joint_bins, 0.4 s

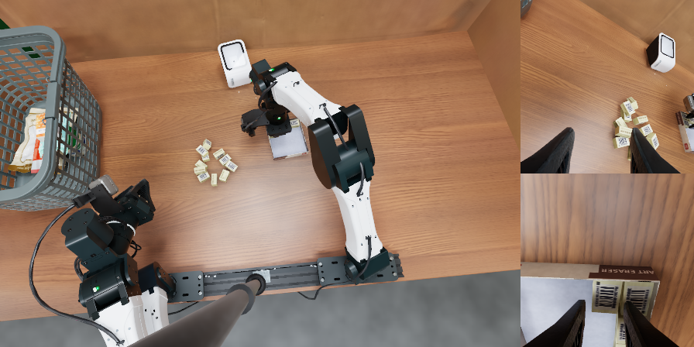R joints 23 135 109 -67 1 -74, 416 -84 32, 0 -3 -100, 99 12 0, 27. L joints 22 21 21 -31 23 -19, 225 262 183, 88 -10 -46, 15 -87 47, 40. Camera 20 -10 824, 32 -2 -95, -9 -100 -1

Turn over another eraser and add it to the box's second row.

130 115 138 117 129 146 85 114 128 128 128 108 167 100
